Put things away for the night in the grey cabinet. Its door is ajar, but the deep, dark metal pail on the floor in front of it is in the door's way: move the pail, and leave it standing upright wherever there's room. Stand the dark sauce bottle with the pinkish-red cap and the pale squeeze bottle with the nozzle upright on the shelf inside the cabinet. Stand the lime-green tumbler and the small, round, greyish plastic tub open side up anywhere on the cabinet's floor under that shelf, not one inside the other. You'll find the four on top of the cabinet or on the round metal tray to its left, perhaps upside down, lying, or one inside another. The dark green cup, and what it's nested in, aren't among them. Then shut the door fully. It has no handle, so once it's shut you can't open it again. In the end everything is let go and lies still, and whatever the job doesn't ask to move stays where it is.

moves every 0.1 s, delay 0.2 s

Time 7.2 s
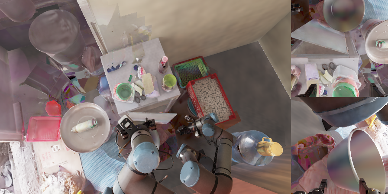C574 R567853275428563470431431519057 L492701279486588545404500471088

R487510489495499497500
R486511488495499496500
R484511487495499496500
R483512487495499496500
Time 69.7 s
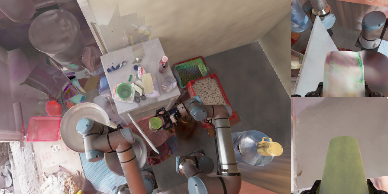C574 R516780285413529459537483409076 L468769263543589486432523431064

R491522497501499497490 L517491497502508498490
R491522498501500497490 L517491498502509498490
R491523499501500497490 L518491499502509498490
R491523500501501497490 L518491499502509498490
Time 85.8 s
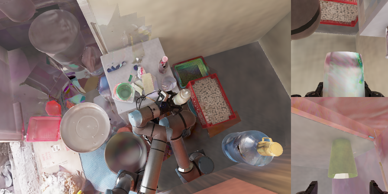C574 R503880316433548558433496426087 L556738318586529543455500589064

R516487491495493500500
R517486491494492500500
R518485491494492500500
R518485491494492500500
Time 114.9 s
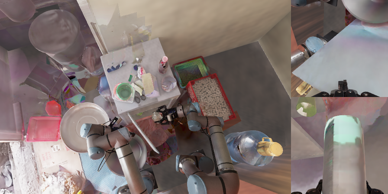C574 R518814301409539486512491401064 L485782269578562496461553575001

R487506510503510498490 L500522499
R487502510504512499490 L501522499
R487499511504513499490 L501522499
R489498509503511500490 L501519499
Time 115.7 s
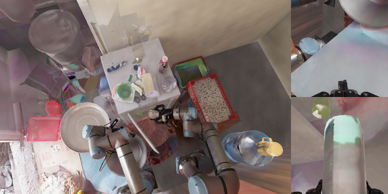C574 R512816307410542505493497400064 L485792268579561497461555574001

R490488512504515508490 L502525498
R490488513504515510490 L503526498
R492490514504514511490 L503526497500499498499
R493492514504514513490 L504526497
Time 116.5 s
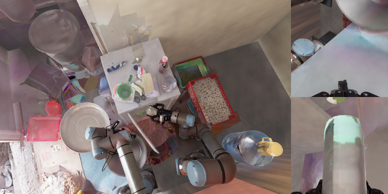C574 R508811314409529529470501405064 L486803268581559498461556573001

R492501514502506509490 L503522498501498498499
R489502514502505508490 L504523497
R487503515502504508490 L504524497501498498499
R486503514502503507490 L504523497
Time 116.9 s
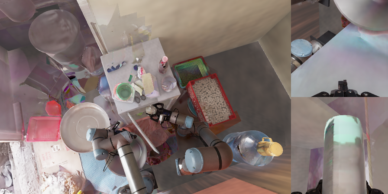C574 R507811317409522535465501406064 L487807267581558499461555574001

R484503513501502505490 L504522496501499498499
R482503511501501504490 L504522496502499498499
R480503510 L504523496502499498499
R478502510 L504523496502498498499
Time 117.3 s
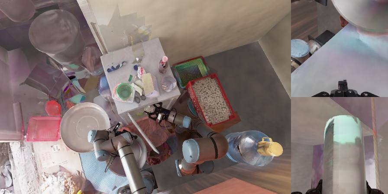C574 R503812321409515538461500408064 L488813266582557501461555574001

R477502510 L505524495502498498499
R477502510 L505524495502498498499
R478502509 L504522495502498498499
R478502509 L504521495502499498499
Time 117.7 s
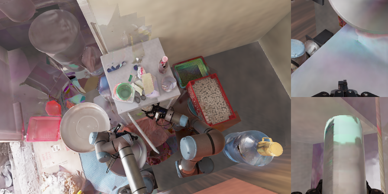C574 R498812324409514539461500408064 L489818266583556503461554574001

R478502509 L505521495503499497499
R478502509 L505521495503499497499
R478502508 L505521495503499497499
R480502508 L505520495503498498499
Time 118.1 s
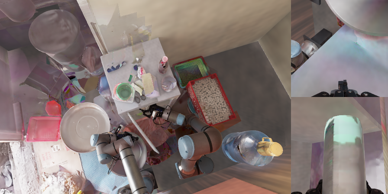C574 R493812326409513539461500408064 L490823264584554505461553575001

R481502507 L504518495503498498499
R483502506 L504517495502499498499
R485502505 L503514496
R487503505 L502510497
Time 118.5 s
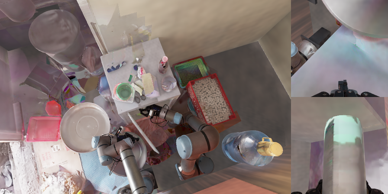C574 R489813328409513539461500408064 L491827263585552508461552576001

R488504504 L501507498
R489504504 L501505499
R490504504 L501503499
R491504503 L501502499
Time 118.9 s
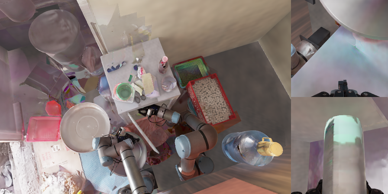C574 R486813329409513539461500408064 L491829263586551509461552576001

R491504503
R492504503
R493504502
R493504502
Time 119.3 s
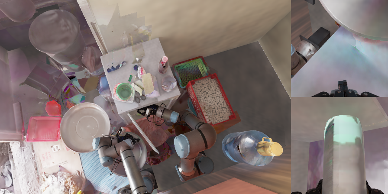C574 R484813330409513539461500408064 L491830262586551509461552576001

R495503501
R496504501
R497504500
R498505500
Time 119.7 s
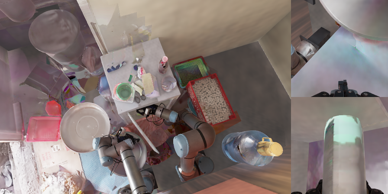C574 R482814331409513539461500408064 L492830262586551508462552576001

R499505500
R499505500
R499505499
R499504499
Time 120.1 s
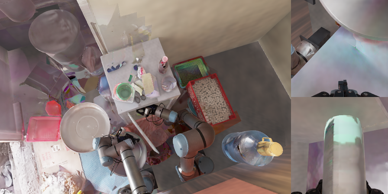C574 R482815331409514539461500408064 L492830262586551508462552576001

R499505499
R499505499
R499505499
R500505499
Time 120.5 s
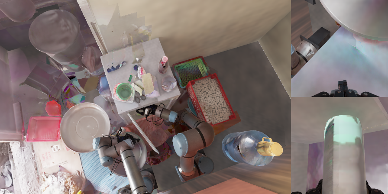C574 R481816331409514539461500408064 L492830262586551508462552576001

R500504499
R500503499
R500503499
R500502499500500501522
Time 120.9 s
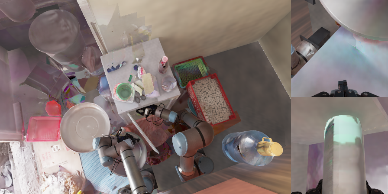C574 R481817331409514539461500408064 L492830262586551508462552576001

R500502499500500501522
R500501499500500501522
R500501500500500500522
R500500500500500500522
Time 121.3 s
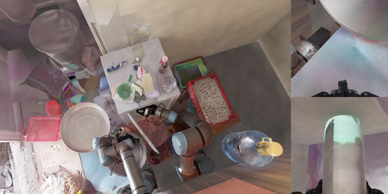C574 R481817331409513539461500408064 L492830262586551508462552576001

R500500500500500500507
hold
hold
hold
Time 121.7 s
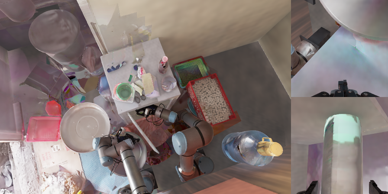C574 R481817331409513539461500408086 L492830262586551508462552576001

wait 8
R505499498
R511499496
R516498493
R520497492
R522496491
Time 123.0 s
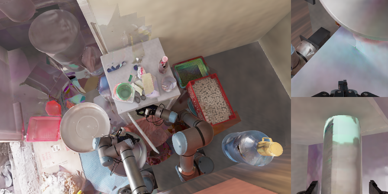C574 R482817331409513538461499408086 L492830262586551508462552576001

R519496492
R519496492
R519497492500500499500
R520497491
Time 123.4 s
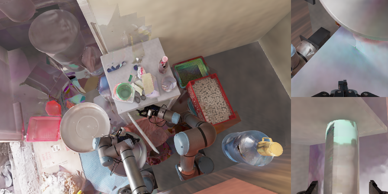C574 R486817329409513538461499408086 L492830262586551508462552576001

R522497490
R522498490498500499500
R523498490
R521498491
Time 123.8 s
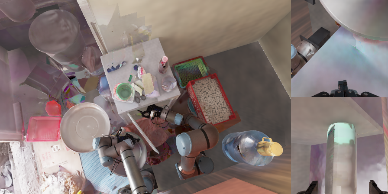C574 R492816326409513538461500408086 L492830262586551508462552576001

R520499489497498499500
R520500488496497498500
R520501487495497497500
R520501486494496496500
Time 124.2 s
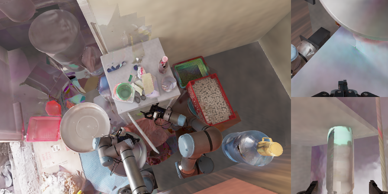C574 R497815324409515538462498408086 L492830262586551508462552576001

R517501488494497497500
R516502486492496496500
R515504485490495496500
R514505484489494495500
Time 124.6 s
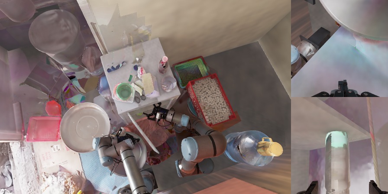C574 R501816321408519534464495407086 L492830262586551508462552576001

R514506482488493495500
R514507481487493495500
R513507482488493496500
R513507482488493497500
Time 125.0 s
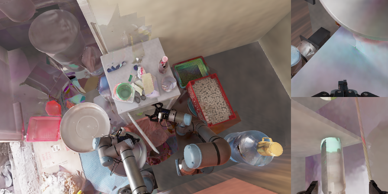C574 R505817317407525528468489406086 L492830262586551508462552576001

R514508481487493497500
R512507483488494498500
R513508483488494498500
R513509483488494499500
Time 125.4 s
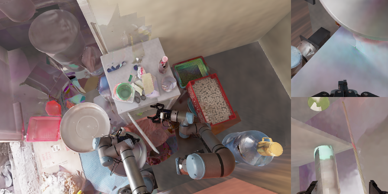C574 R508818313407530520473480406086 L492830262586551508462552576001

R512508484489495499500
R513509484489495500500
R513510484488495500500
R512509486489496501500
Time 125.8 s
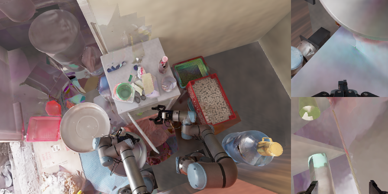C574 R511820309406533512478471407086 L492830262586551508462552576001

R514509486489496501500
R515508487489496502500
R514507488490496501500
R516505489489497502500
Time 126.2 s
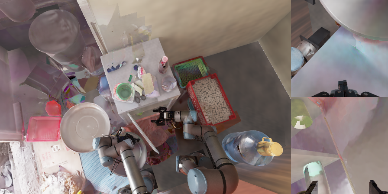C574 R514823305406534505481462409086 L492830262586551508462552576001

R517503489489497502500
R517502490490497502500
R518500491491497502500
R520497493491498502500
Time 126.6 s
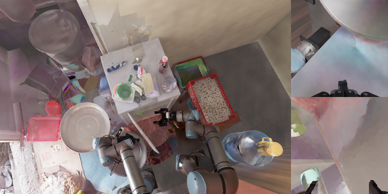C574 R517824303405533500484454413086 L492830262586551508462552576001

R521495494491498502500
R519495495493499501500
R520493497494499501500
R520491499495499501500
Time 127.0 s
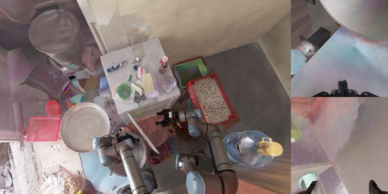C574 R521824301405531496487448416086 L492830262586551508462552576001

R521489500496499501500
R521488501496499501500
R522488501496500501500
R520489501496500501500
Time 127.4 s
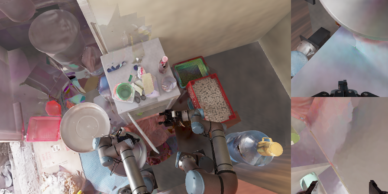C574 R526823300405530493488444418086 L492830262586551508462552576001

R520488502
R520487502
R520486503
R520486503499500499500
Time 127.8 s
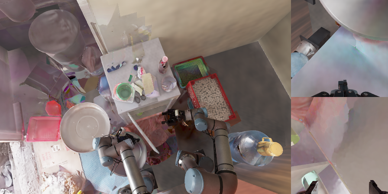C574 R531820300405529492489441420086 L492830262586551508462552576001

R520486504
R521485504499501499500
R521485504
R518487504
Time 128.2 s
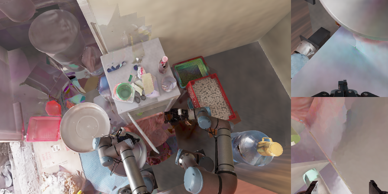C574 R536817301405529492488440421086 L492830262586551508462552576001

R518487504
R517486505
R518485505500501499500
R518484506
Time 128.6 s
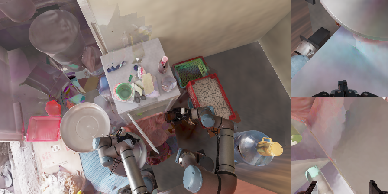C574 R540814302405529493487440421086 L492830262586551508462552576001

R518484506
R518484506500501499500
R518484506
R518484506500501499500
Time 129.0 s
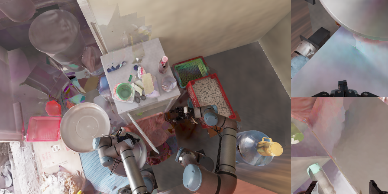C574 R545810304405530493487440421086 L492830262586551508462552576001

R517483506501501498500
R516483507
R516482507502502498500
R516482508502502498500
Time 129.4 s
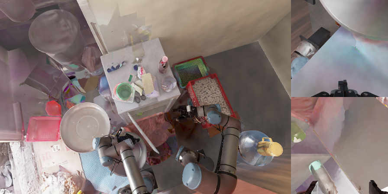C574 R549806305405531494485440421086 L492830262586551508462552576001

R515481508502502498500
R515481508502502498500
R515481508502502498500
R514482508
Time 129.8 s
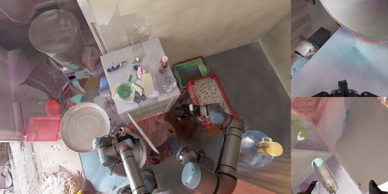C574 R553802307406533496483442421086 L492830262586551508462552576001

R513482509502502498500
R512481509502502498500
R511480510503502498500
R511480510503502498500
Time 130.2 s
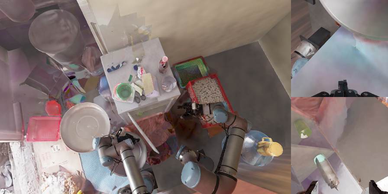C574 R556798309406534498481443420086 L492830262586551508462552576001

R511479511503502498500
R511479511503502498500
R511479511503503498500
R510480510502503498500
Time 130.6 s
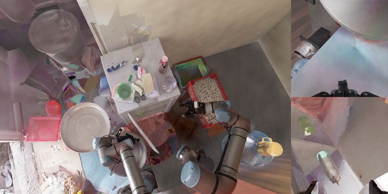C574 R559793311407536500479446419086 L492830262586551508462552576001

R508480511503503498500
R507480512503502498500
R506479512503502498500
R505479513503502498500
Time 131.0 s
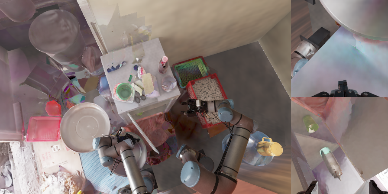C574 R561789314407537503476448418086 L492830262586551508462552576001

R505479513503502498500
R505479513503502498500
R505479513504502499500
R505480513504502499500
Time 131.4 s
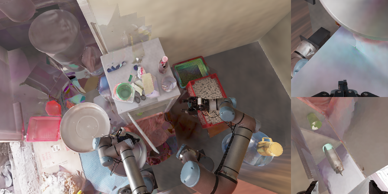C574 R562784317408539506474451417086 L492830262586551508462552576001

R503480513504502499500
R502480514504502499500
R502479514504502499500
R501479515504502498500
